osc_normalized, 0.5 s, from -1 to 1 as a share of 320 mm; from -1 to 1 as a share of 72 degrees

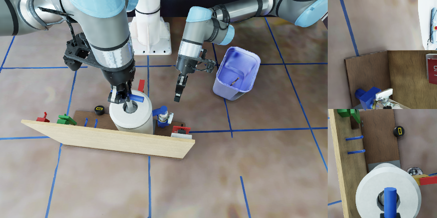R 594 -55 367, 1 0 -100, -96 29 -1, 17. L 516 116 190, 63 -22 -74, 70 -25 67, 0. Camera 849 21 817, -42 6 -91, 5 100 4

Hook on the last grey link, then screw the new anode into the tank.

[-0.002, 0.003, -0.002, 0.004, 0.003, -0.710, 0.99, 0.000, 0.000, 0.000, 0.000, 0.000, 0.000, 1.00]
